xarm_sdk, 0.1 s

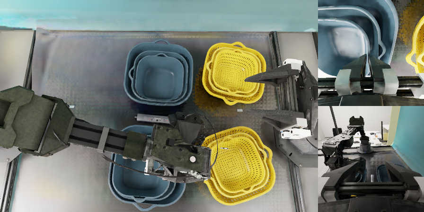R 25 -183 306, 7 100 -4, 100 -7 0, 61. L -117 -30 98, -5 22 -97, -7 -97 -22, 2. Camera -129 12 716, 29 -2 -96, 2 -100 3
right.set_servo_cartesian([25.4, -183.3, 305.6, -172.4, -87.9, 78.4])
right.set_gripper_position(850)
left.set_servo_cartesian([-116.7, -30.1, 97.9, -167.3, 3.7, -3.6])
left.set_gripper_position(30)

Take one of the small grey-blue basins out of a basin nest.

right.set_servo_cartesian([25.4, -183.2, 305.8, -174.7, -88.0, 80.8])
left.set_servo_cartesian([-116.5, -32.3, 146.1, -168.7, 4.0, -3.4])
left.set_gripper_position(0)
